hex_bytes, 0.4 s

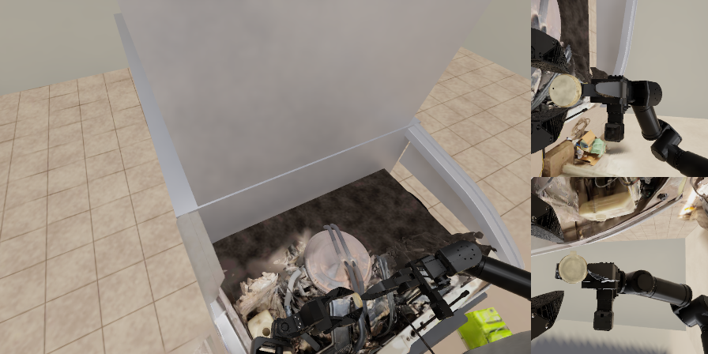R 308 843 204, -96 0 -30, 0 -100 0, 60. L 273 841 186, 93 17 34, 34 0 -94, 41. Camera 1758, 0 78 62, 100 0 0

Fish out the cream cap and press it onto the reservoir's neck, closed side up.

80280263080080080058E6CE7793FC7994328FEB9E
